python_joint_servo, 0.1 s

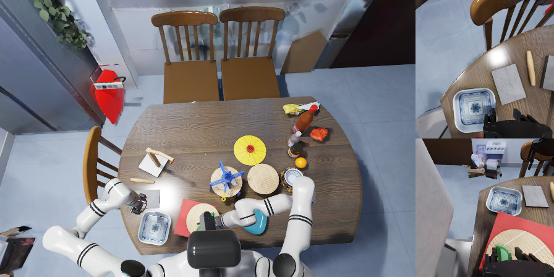R joints 63 83 -155 -123 59 46 10, 159 34 145, -5 53 -85, 100 9 -1, 42. L joints -34 -62 112 107 100 94 62, 270 295 170, 0 0 -100, 94 -33 0, 42. Camera 71 -10 1302, 42 -1 -91, -5 -100 -2
right.servo_j([1.098, 1.450, -2.706, -2.140, 1.028, 0.799, 0.181])
right.gripper.move(0.042)
left.servo_j([-0.589, -1.081, 1.957, 1.861, 1.740, 1.640, 1.088])
left.gripper.move(0.042)

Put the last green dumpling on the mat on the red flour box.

right.servo_j([1.122, 1.425, -2.684, -2.162, 1.062, 0.811, 0.189])
